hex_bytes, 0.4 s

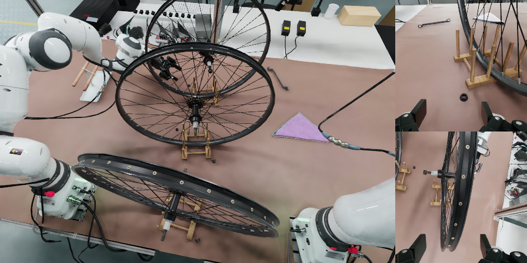R 271 333 718, -41 89 18, -14 -25 96, 77. L -110 773 818, 83 52 -19, -22 1 -97, 79. Camera 839, 0 87 49, 100 0 0

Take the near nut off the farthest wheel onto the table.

8B96A778686E81957562B87B80C57584D7F67DA1D8
